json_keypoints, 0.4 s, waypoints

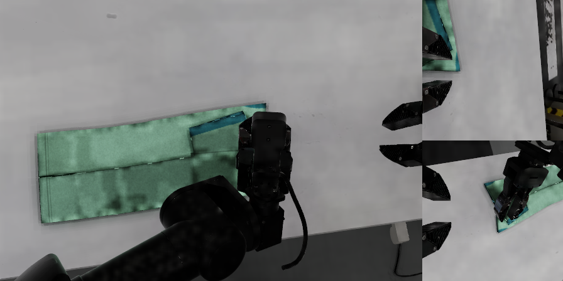R 364 -313 166, 21 53 -82, 93 -37 0, 31. L 445 -138 58, 72 -20 -67, -24 -97 4, 30. Camera 139 8 1161, 26 -4 -96, -17 -99 0
{"right": {"points": [339.6, -377.1, 264.4, 340.5, -304.1, 165.8, 388.1, -322.8, 165.7]}, "left": {"points": [358.4, -113.5, 138.1, 438.5, -162.2, 59.0, 450.6, -113.3, 57.2]}}

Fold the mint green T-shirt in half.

{"right": {"points": [339.7, -377.1, 264.3, 340.2, -304.1, 165.6, 388.6, -323.1, 165.5]}, "left": {"points": [360.8, -113.2, 119.2, 440.8, -162.7, 40.3, 453.2, -112.3, 38.4]}}
